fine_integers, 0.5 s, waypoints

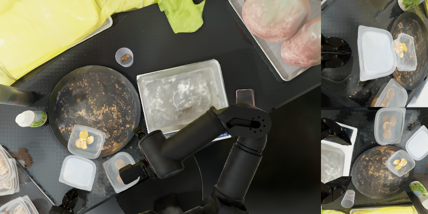R 292 -93 214, 38 18 -91, 92 2 39, 80. L 204 280 22, 48 -40 -78, -64 -77 0, 0. Camera 319 -188 1396, 5 -2 -100, -42 -91 0
29243,-9267,21357,20052,21247,6010,7977,20389,28037,2184,26035,-9476,9164,0

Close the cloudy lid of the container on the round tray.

29239,-9266,21358,20058,21253,6004,7956,23105,25943,2132,25997,-9477,9194,23
